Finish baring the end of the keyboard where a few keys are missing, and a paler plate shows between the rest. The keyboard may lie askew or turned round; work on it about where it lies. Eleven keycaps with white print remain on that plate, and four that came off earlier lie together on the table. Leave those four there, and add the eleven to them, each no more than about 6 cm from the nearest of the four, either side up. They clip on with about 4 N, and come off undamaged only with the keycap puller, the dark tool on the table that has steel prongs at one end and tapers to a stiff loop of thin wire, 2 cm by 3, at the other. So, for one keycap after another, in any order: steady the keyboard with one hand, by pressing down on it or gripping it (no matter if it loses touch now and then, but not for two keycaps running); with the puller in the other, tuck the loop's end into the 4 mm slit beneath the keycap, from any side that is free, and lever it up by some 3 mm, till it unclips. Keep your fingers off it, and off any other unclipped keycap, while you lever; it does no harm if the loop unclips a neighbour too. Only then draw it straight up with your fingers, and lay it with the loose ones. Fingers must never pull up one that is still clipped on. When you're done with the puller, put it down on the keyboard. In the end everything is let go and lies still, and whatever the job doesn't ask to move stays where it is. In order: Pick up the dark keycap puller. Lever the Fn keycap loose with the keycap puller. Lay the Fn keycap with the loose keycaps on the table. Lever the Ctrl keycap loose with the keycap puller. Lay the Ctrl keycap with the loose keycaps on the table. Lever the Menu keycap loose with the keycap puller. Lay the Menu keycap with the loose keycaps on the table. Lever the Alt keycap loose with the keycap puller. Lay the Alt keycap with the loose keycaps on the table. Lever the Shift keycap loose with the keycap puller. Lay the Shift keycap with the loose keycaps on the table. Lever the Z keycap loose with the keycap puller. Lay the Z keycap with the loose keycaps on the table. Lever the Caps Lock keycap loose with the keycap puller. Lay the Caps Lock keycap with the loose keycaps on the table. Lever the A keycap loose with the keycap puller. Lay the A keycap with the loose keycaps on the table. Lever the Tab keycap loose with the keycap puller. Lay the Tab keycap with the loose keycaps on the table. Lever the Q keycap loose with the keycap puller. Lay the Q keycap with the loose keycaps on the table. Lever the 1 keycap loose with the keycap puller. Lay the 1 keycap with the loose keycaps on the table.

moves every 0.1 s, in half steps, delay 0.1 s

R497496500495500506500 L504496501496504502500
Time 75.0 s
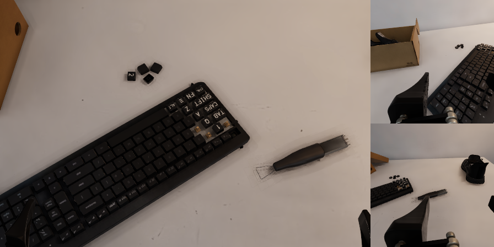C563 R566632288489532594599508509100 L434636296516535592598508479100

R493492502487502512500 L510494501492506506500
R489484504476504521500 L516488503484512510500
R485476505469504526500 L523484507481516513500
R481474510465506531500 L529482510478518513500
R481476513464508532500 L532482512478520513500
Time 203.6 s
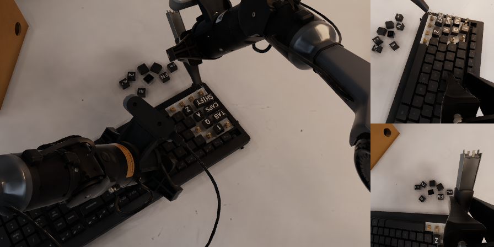C563 R497651363453581534581525553024 L490659318539582541573499432026

L491514492495500506500
L491516492495500506500
L489516491495500506500
L491514492495500506500
L491516492495500506500
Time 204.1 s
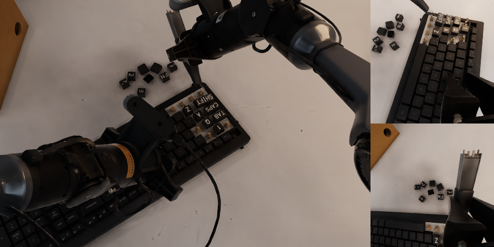C563 R497651363453581534581525553024 L490659318539582541573499432026

R504502501495500509490 L491514492495500506500
R507502504488500516490 L491514492495500506500
R506502502490500515490 L491514492495500506500
R504502501495500509490 L491514492496500507500
L491514492496500507500
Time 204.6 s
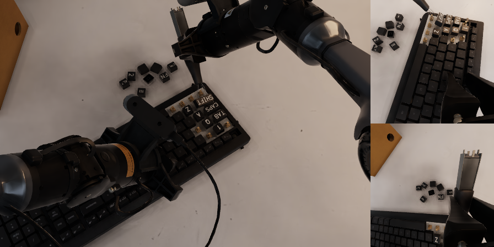C563 R498652364448580531580532551024 L490659318539582541573499432026

L491514492495500506500
L491514492495500506500
L491514492495500506500
L491514492495500506500
L491514492495500506500
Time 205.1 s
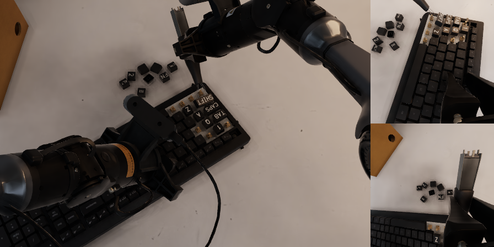C563 R498651364447579530579534551024 L490659318539582541573499432026

L491514492496500507500
L491514492496500507500
L491514492495500506500
L491514492495500506500
L491514492495500506500
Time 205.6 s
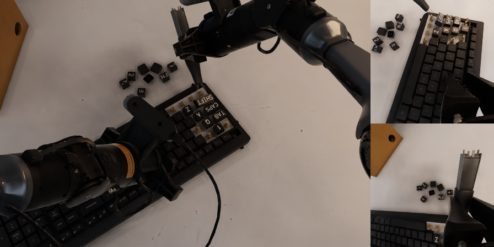C563 R498651364446579531579534551024 L490659318539582541573499432026

L491514492496500505500
L491514492496500505500
L491514492495500506500
R495500496508500488490 L489516491496500507500
R490500494514500478490 L489516491496500507500
R491500495513500479490 L491514492495500506500
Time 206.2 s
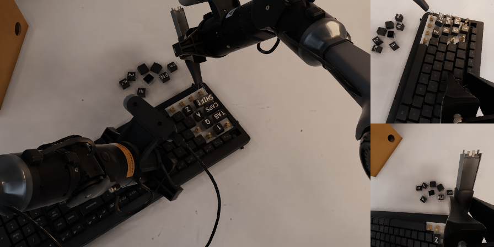C563 R498651364449580532580531551024 L490659318539582541573499432026

R491500495516500476490 L491516492495500506500
R491500495517502475490 L491514492495500506500
R494500498513502479490 L491514492495500506500
R494500498514504478490 L491514492495500506500
R493500496516504476490 L491514492495500506500
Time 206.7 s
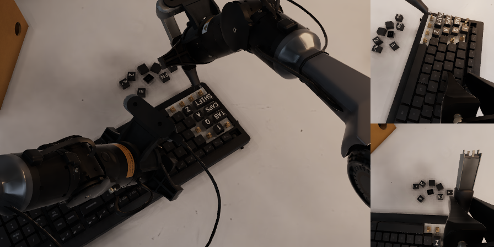C563 R496651362462583540583511555024 L490659318539582541573499432026

R496500499512504481490 L491514492495500506500
R500500500506504490490 L491516492496500507500
L491514492496500507500
L491514492496500505500
L491514492495500506500
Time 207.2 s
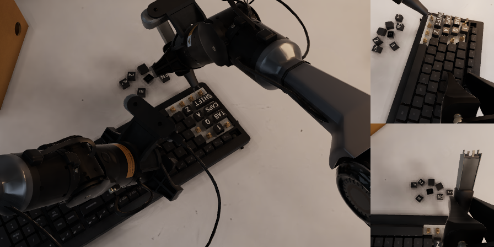C563 R495652362470584546583499556024 L490659318539582541573500432026

L491514492495500506500
L489516491495500506500
L491514492495500506500
L491514492495500506500
L491514492495500506500
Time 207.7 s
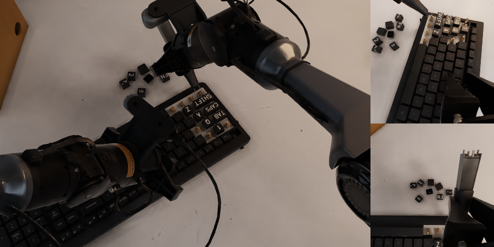C563 R495652362470584546583499555024 L490659318539582541573499432026

L491514492495500506500
L491514492496500507500
L491514492496500507500
L491514492495500506500
L491514492495500506500
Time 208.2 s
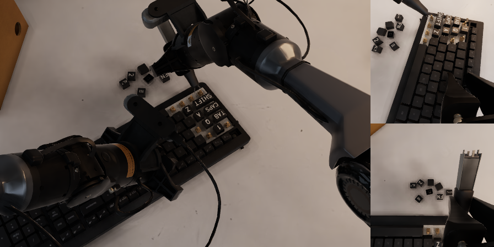C563 R495652362470584546584499555024 L490659318539582541573499432026

L491514492495500506500
L491514492495500506500
L491514492495500506500
L491514492495500506500
R506498502492500512490 L491514492496500507500
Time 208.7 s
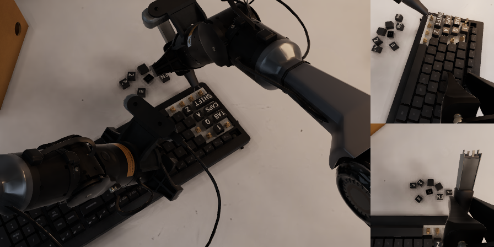C563 R495652362470584546584499555024 L490659318539582541573499432026

R510498506484500524490 L491514492496500507500
R512498505486498522490 L491514492496498505500
R512500505484498524490 L491516492495500506500
R510500506483496525490 L491514492495500506500
R509500505484496524490 L489516491495500506500
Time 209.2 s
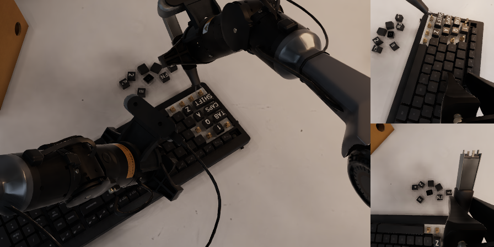C563 R497651363460583540584515553024 L490659318539582541573500432026

R510502506483496525490 L491516492495500506500
R510502506482494527490 L491514492495500506500
R509502505484494524490 L491514492495500506500
R503502503491494513490 L491514492495500506500
R500500500498494506490 L491514492496500507500
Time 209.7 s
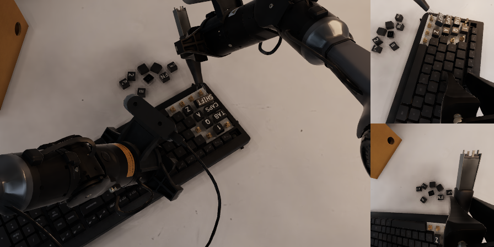C563 R499652364445578530579537548024 L490659318539582541573499432026

R497500500502494501490 L491514492496500507500
R497500500503494500490 L491514492495500506500
R497500500503494500490 L491514492495500506500
L491514492495500506500
L491514492495500506500
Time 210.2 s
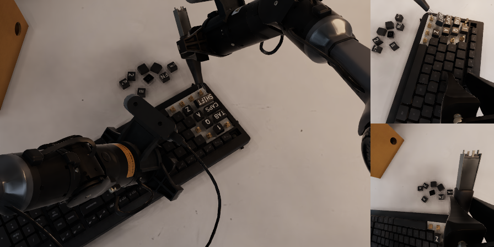C563 R499652364443577528578539550024 L490659318539582541573499432026

L491514492495500506500
L491514492498500506500
L491514492498500506500
L491516492495500506500
L489516491495500506500
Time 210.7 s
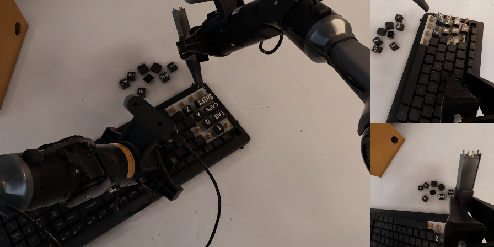C563 R499652364443577528577539551024 L490659318539582541573500432026

L489516491495500506500
L489514491495500506500
L489516491495500506500
L489516491495500506500
L491514492495500506500
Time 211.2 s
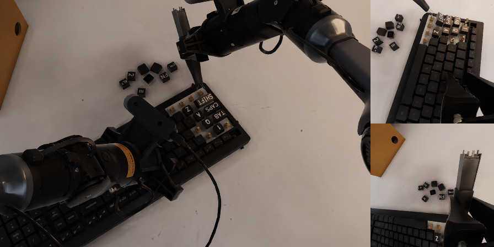C563 R499652364443577528577539551024 L490659318539582541573499432026

L489514491495500506500
R498500499505500491490 L491514492495500506500
R494498498510502482490 L491514492496500507500
R491498495517502475490 L491514492496500507500
R490496494522502469490 L489516491495500506500
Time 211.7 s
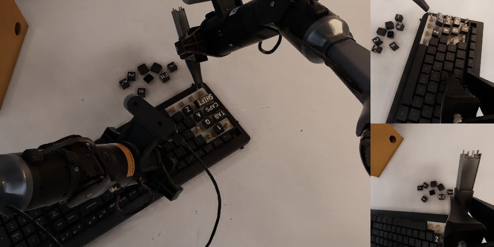C563 R498652364446579529579535551024 L490659318539582541573499432026

R490498494523502467490 L489516491495500506500
R490498494523502467490 L489516491495500506500
R495498496517502478490 L491514492495500506500
R495498496516502479490 L491514492495500506500
R492498493517504478490 L489514491495500506500
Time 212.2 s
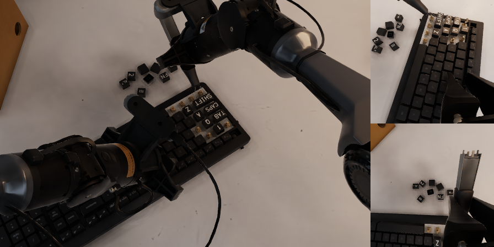C563 R495652362462584540583511555024 L490659318539582541573499432026

R495498496515504483490 L489514491496500507500
R501498498509504489490 L491514492496500507500
L489514491495500506500
L491514492496500505500
L491514492496500505500
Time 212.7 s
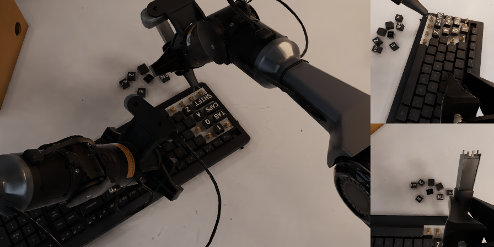C563 R494652362470584545583500556024 L490659318539582541573499432026

L491514492495500506500
L491514492495500506500
L491514492495500506500
L489514491495500506500
L491514492498500506500
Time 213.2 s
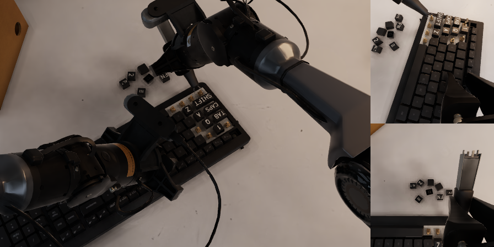C563 R495652362471584546584499555024 L490659318539582541573499432026

L491514492498500506500
L491514492495500506500
L491514492495500506500
L491514492496500505500
L491514492495500506500
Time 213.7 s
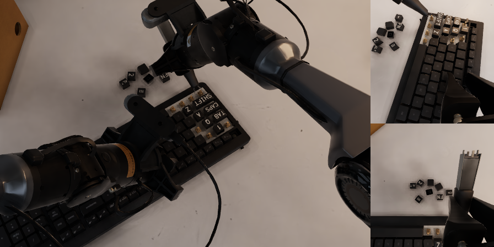C563 R495652362471584546584499555024 L490659318539582541573499432026

L491514492495500506500
L491514492498500506500
L491514492498500506500
L489514491495500506500
L489514491495500506500
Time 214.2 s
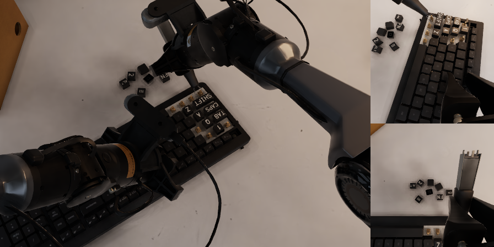C563 R495652362471584546584499555024 L490659318539582541573500432026

L491514492495500506500
L491514492495500506500
L491514492496500507500
L491514492498500506500
L489514491496500505500
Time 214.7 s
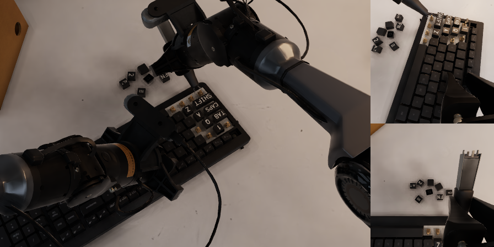C563 R495652362471584546584499555024 L490659318539582541573499432026

L491514492495500506500
L491514492495500506500
L489514491495500506500
L489514491495500506500
L491514492496500507500
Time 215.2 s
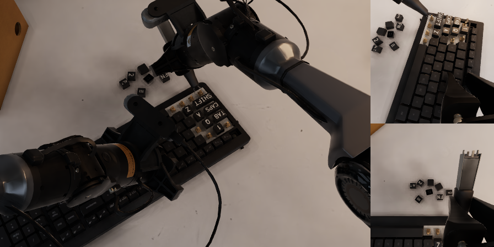C563 R495652362471584546584499555024 L490659318539582541574499432026

L491514492498500506500
L489514491498500506500
L489514491495500506500
L491514492495500506500
L491514492495500506500
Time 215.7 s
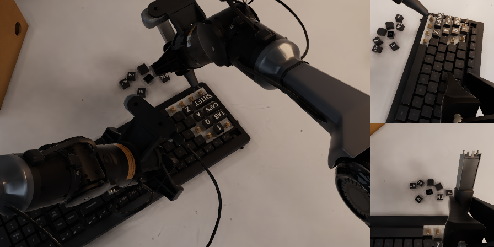C563 R495652362471584546584499555024 L491659318539582541574499432026

L489514491495500506500
L489514491496500507500
L489514491496500507500
L489514491495500506500
L489514491495500506500
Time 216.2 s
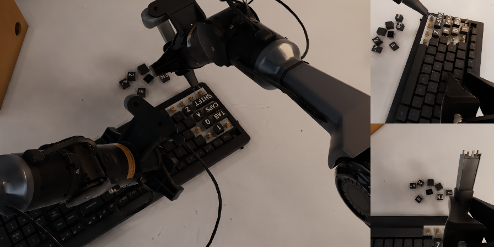C563 R495652362471584546584499555024 L491659318539582541574499432026

L491514492496502507500
L489514491496502507500
L491514492498500506500
L491514492498500506500
L489514491495500506500
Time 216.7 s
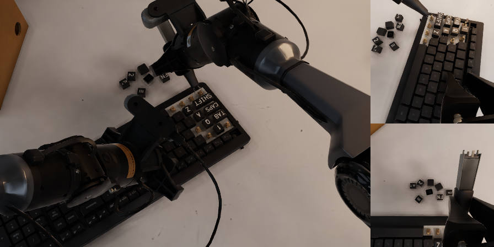C563 R495652362471584546584499555024 L491659318539582541574499432026

L489514491495500506500
L489514491495500506500
L489514491495500506500
L491514492496500507500
L491514492496502507500
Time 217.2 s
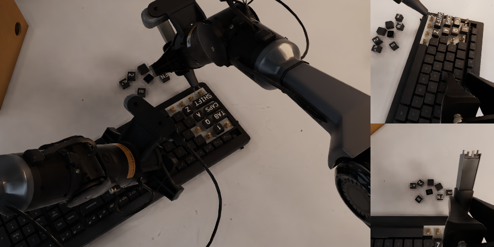C563 R495652362471584546584499555024 L491659318539582541574499432026

L489514491498500506500
L489514491498500506500
L491514492495500506500
L489514491495500506500
L489514491495502506500
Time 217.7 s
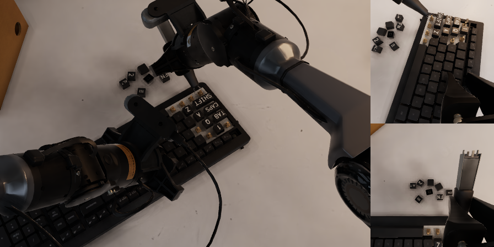C563 R495652362471584546584499555024 L491659318539582541574499432026

L489514491496500507500
L489514491496500507500
L489514491498500506500
L489514491496500507500
L489514491495500506500
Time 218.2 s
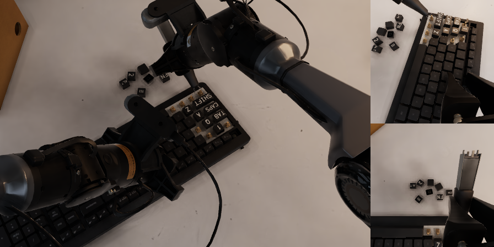C563 R495652362471584546584499555024 L491659318539582541574499432026

L488514492495500506500
L489514491495502506500
L489514491496500507500
L488514492496500507500
L488514492496500507500
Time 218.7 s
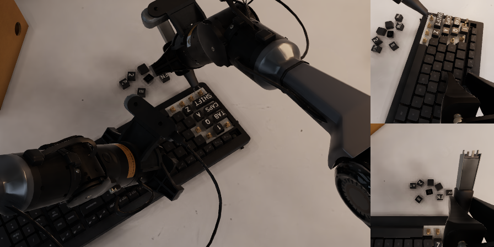C563 R495652362471584546584499555024 L491659318539582541574499432026

L488514492496500507500
L489514491496500505500
L489514491495500506500
R499498502 L489514491495500506500
R497498503 L488514492496500507500
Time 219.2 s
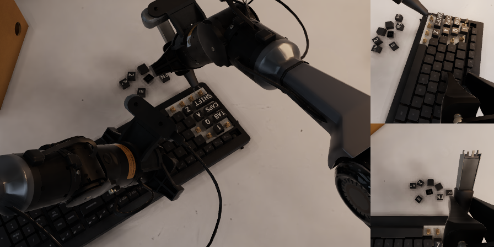C563 R495652362471584546584499555024 L491659318539582541574499432026

R496496505 L488514492496500507500
R496494505 L488514492498500506500
R499494504 L488514492496500507500
R499492504 L488514492495500506500
R499492502 L488514492495500506500
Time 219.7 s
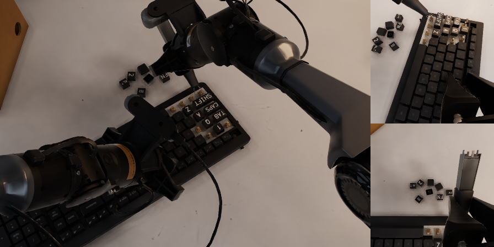C563 R495652362471584546584499555024 L491659318539582541574499432026

R500492500 L489514491495500506500
R500492500 L489514491496500507500
R501492498 L488514492498500506500
R501492498 L488514492498500506500
R501492498 L488514492496500507500
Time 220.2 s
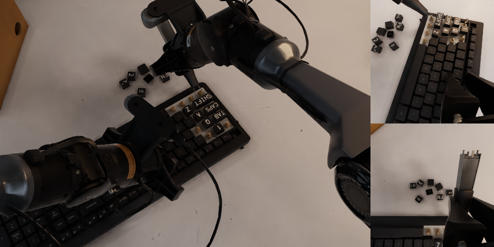C563 R495652362471584546584499555024 L491659318539582541574499432026

R501492498 L490514494495500506500
R501492498 L488514492495500506500
R501492498 L488514492495500506500
R500492500 L488514492495500506500
R500494500 L488514492496500507500
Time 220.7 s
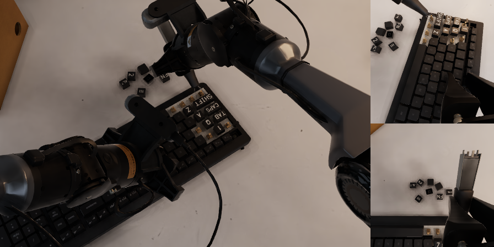C563 R495652362471584546584499555024 L491659317539582541573499432026

R500494500 L488514492498500506500
R500494500 L488514492496498505500
R500494500 L487514494495500506500
R500494500 L487514494495500506500
R500496500 L488514492496500507500
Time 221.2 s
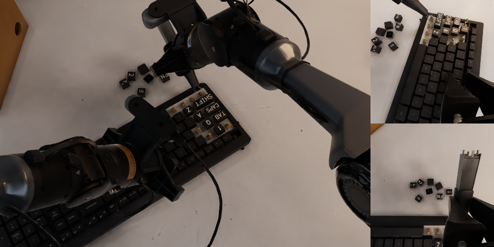C563 R495652362471584546584499555024 L491659317539582541573499432026

R499496502 L487514494496500507500
R499496502 L487514494496498507500
R499496502 L487514494496500507500
L487514494495498506500
L487514494495498506500
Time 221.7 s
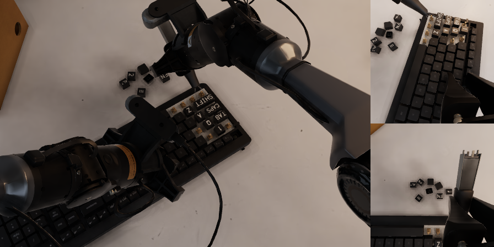C563 R495652361471584546584499555024 L491659317539582541573499432026

L487514494496500507500
L487514494496500507500
L487514494496500507500
R499500502 L487514494495498506500
R502504501 L487514494495498506500
R502504501 L487514494495498506500
R502506501 L487514494496500507500
R506504502495502512490 L487514494496500507500
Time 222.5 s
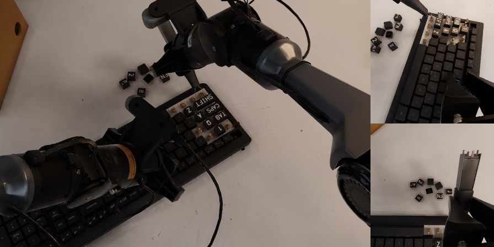C563 R495652361471584546584499555024 L491659317539582541573499432026

R510504506487502521490 L487514494496500507500
R513506506486500522490 L487514494496498507500
R513506506482500527490 L487514494496500507500
R513506506482500529490 L487514494496500507500
R512508508484500524490 L487514494496500507500
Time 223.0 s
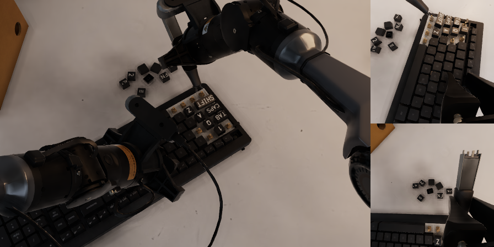C563 R497651362460583539583515554024 L491659317539582541573499432026

R508512507490500515490 L487514494495500506500
R503516505495500506490 L487514494495500506500
R502518504 L487514494496500507500
R502518504 L487514494496500507500
R502516504 L487514494496498507500
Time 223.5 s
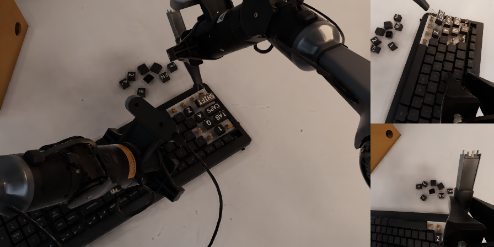C563 R498650362453581535581525553024 L491659317539582541573499432026

R502518504 L487514494496500507500
R502514504 L487514494496498507500
R502510504 L487514494495498506500
R502506504 L487514494495498506500
R500506503 L487514494496500507500
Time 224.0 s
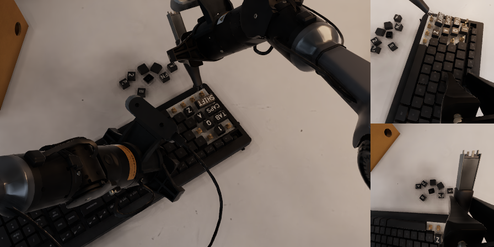C563 R498651362453581534581525552024 L491659317539582541573499432026

R502506501 L487514494496500507500
R502506501 L487514494496500507500
R502506501 L487514494495498506500
R502504501 L487514494495498506500
R502504501 L487514494496500507500
R502504501 L487514494496500507500
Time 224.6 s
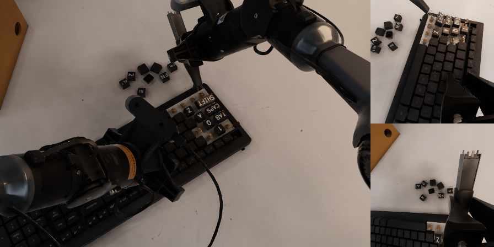C563 R498651362453581534581526552024 L491659317539582541573499432026

R502504501 L487514494496500507500
R502504501 L487514494495498506500
L487514494495498506500
L487514494496500507500
L487514494496500507500
L487514494496500507500
L487514494495498506500
L487514494496500507500
R494502500508500488490 L487514494496500507500
R489500498513500479490 L487514494496500507500
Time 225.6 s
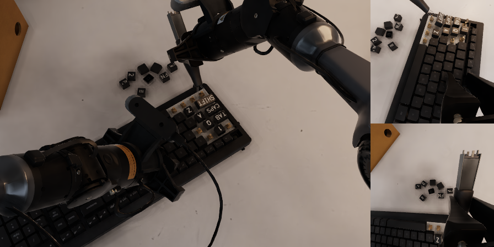C563 R498651363453581534581525552024 L491659317539582541573499432026

R489498501516502476490 L487514494495498506500
R484496500518500476490 L487514494495498506500
R483492498517500478490 L487514494496500507500
R482490500517500478490 L487514494496500507500
R485488502515502483490 L487514494496500507500
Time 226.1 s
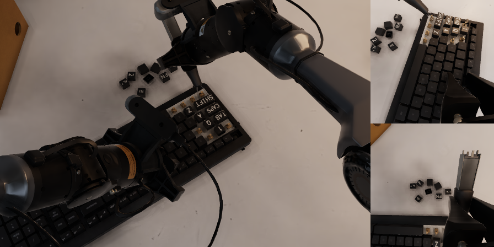C563 R496652363466584541584508554024 L491659317539582541573499432026

R489488504511502491490 L487514494496500507500
R493488502507502498490 L487514494496500507500
R493488502 L487514494496500507500
R493488502 L487514494496500507500
R493488502 L487514494496500507500
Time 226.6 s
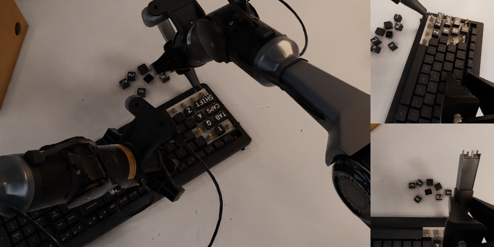C563 R495652362471585545584499555024 L491659317539582541573499432026

R493488502 L487514494496500507500
R496490502 L487514494496500507500
R497490500 L487514494496500507500
R497492500 L487514494496500507500
R498492499 L487514494496500507500
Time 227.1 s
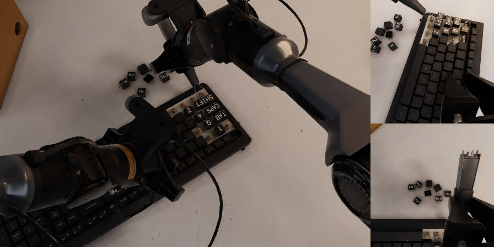C563 R495652363472584546584499554024 L491659317539582541573499432026

R498492499 L487514494496500507500
R498494499 L487514494496500507500
R498494499 L487514494496500507500
R498494499 L487514494496500507500
R498494499 L487514494496500507500
R500494500 L487514494496500507500
R500496500 L487514494496500507500
R500496500 L487514494496500507500
R500496500 L487514494496500507500
R502496501 L487514494496500507500
R502496501 L487514494496500507500
R502496501 L487514494496500507500
L487514494496500507500
L487514494496500507500
L487514494496500507500
